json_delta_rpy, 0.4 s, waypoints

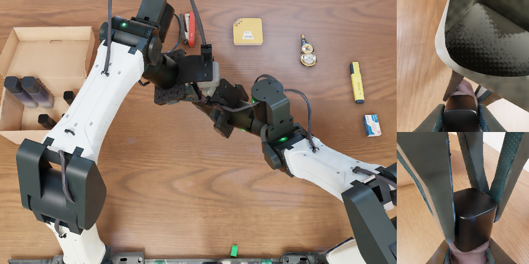R 353 27 147, 48 80 -34, 87 -47 12, 24. L 355 42 180, -1 -52 -85, -100 0 1, 26. Camera 22 30 886, 33 0 -95, 0 -100 0

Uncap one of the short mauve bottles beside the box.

{"right": {"position": {"x": -3.5, "y": -1.8, "z": -4.0}, "rotation": {"roll": 0.4, "pitch": -4.0, "yaw": -20.4}, "grip": 0.00}, "left": {"position": {"x": -4.1, "y": 4.5, "z": 11.2}, "rotation": {"roll": 1.6, "pitch": 5.6, "yaw": 22.0}, "grip": 0.00}}
